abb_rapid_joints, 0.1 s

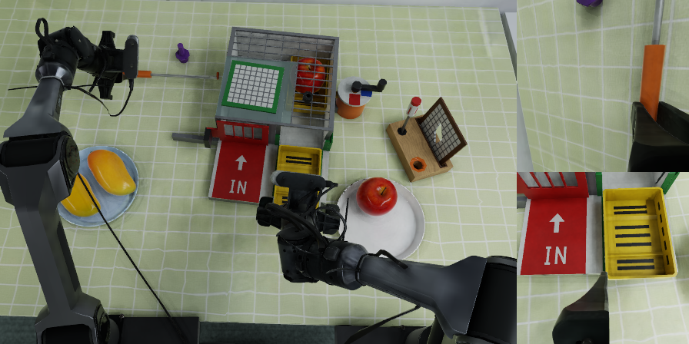R joints 66 92 -50 -49 47 106, 241 -65 90, 57 -5 -82, -9 -100 -1, 90. L joints 6 135 -115 -17 51 110, 567 336 45, 42 -15 -90, -90 3 -43, 16. Camera -6 0 850, 38 2 -92, 4 -100 0
T_ROB_R: MoveAbsJ [65.5,92.0,-49.6,-49.4,47.4,105.9], vmax, fine, tool0;
T_ROB_R: g_MoveTo 90.1;
T_ROB_L: MoveAbsJ [6.4,134.7,-115.1,-17.0,50.5,109.6], vmax, fine, tool0;
T_ROB_L: g_MoveTo 15.8;

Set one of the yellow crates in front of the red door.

T_ROB_R: MoveAbsJ [65.5,92.0,-49.6,-49.4,47.4,106.0], vmax, fine, tool0;
T_ROB_R: g_MoveTo 90.2;
T_ROB_L: g_MoveTo 0.0;
